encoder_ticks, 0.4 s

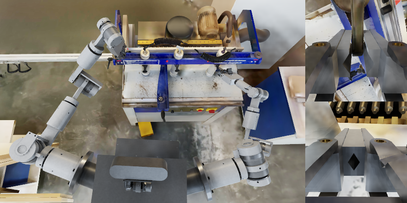R joints 109 -64 -62 -81 49 67 -20, 659 -479 96, 73 30 -62, 25 -95 -16, 0. L joints 3 93 -64 -57 -37 119 -123, 603 165 305, 19 -7 -98, 93 -32 21, 12. Camera 11 -28 1279, 31 0 -95, 5 -100 2
3283,1319,1339,1122,2605,2810,1820,0,2081,3106,1319,1405,1623,3407,645,12

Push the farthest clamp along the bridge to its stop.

3243,1321,1355,1085,2621,2816,1823,0,2081,3106,1319,1405,1623,3407,645,0
